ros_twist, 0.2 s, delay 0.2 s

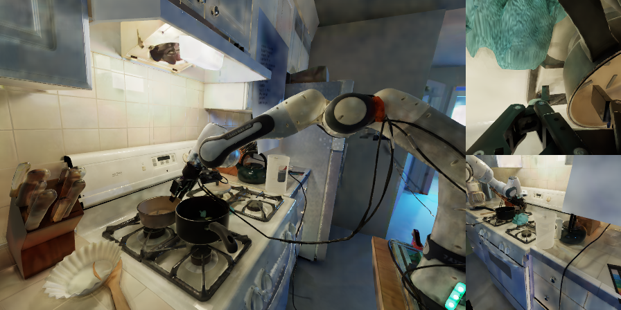R 838 192 72, 39 25 -89, -18 96 20, 50. Camera 271 677 413, 53 -83 -20, -84 -55 6

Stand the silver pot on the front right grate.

twist: {linear: {x: 0.004, y: 0.003, z: -0.006}, angular: {x: 0.03, y: -0.01, z: 0.00}}
gripper: {position: 0.038}
